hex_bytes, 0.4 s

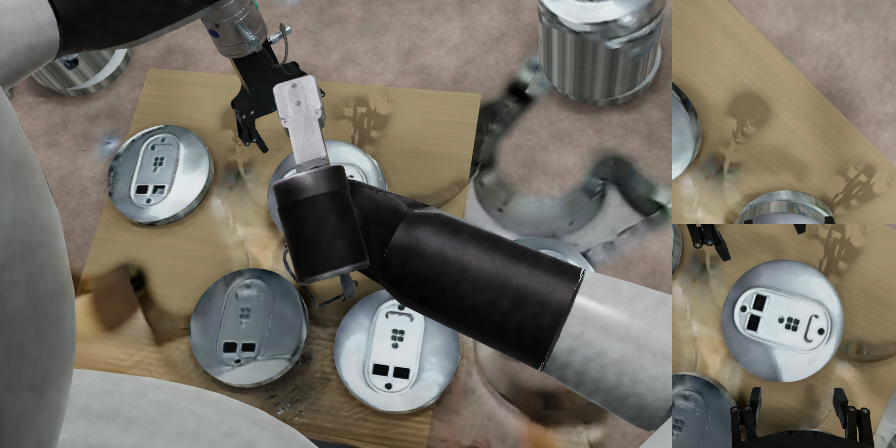R -135 801 360, -8 92 39, 98 -1 21, 69. L -204 799 507, 11 98 -17, 84 0 54, 68. Camera 869, -16 89 42, 98 18 0

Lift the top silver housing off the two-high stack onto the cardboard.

7F77E57FD8027F78110008058028007FE80A80300C
